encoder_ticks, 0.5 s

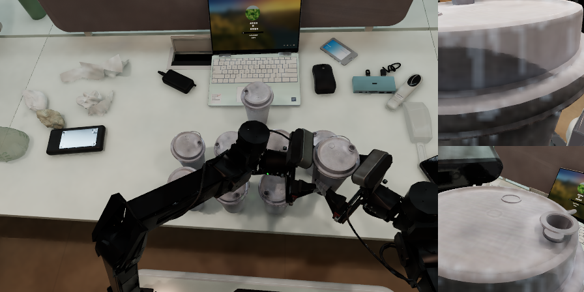R joints 6 51 29 14 -45 -4, 285 -156 248, 63 76 -12, 77 -64 -4, 85. L joints -44 109 77 17 51 11, 288 -147 224, -9 -98 -16, -100 9 3, 68. Camera -14 -17 930, 45 14 -88, 8 -99 -11
2117,2628,2383,2206,1536,2001,85,1549,3291,2925,2247,2628,2174,68

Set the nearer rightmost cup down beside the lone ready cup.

2121,2627,2391,2214,1544,1999,56,1550,3291,2925,2248,2630,2173,50
